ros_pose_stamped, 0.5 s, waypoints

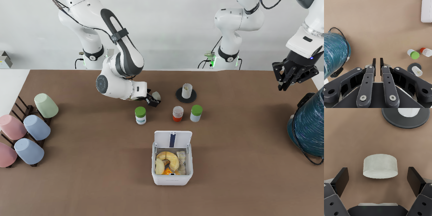R 353 -38 27, -40 59 -71, 83 56 0, 88. L 590 382 374, 3 1 -100, -14 -99 -1, 12. Camera 1058 -30 889, -59 3 -81, 1 100 2
right_pose: {position: {x: 0.3531, y: -0.0379, z: 0.0270}, orientation: {x: -0.434, y: -0.815, z: -0.178, w: 0.340}}
right_gripper: {position: 0.0876}
left_pose: {position: {x: 0.5895, y: 0.3821, z: 0.3737}, orientation: {x: -0.997, y: 0.071, z: -0.015, w: 0.004}}
left_gripper: {position: 0.0117}

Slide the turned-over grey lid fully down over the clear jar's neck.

right_pose: {position: {x: 0.3546, y: -0.0381, z: 0.0267}, orientation: {x: -0.435, y: -0.815, z: -0.179, w: 0.338}}
right_gripper: {position: 0.0477}
left_pose: {position: {x: 0.5894, y: 0.3820, z: 0.3737}, orientation: {x: -0.997, y: 0.071, z: -0.015, w: 0.004}}
left_gripper: {position: 0.0118}
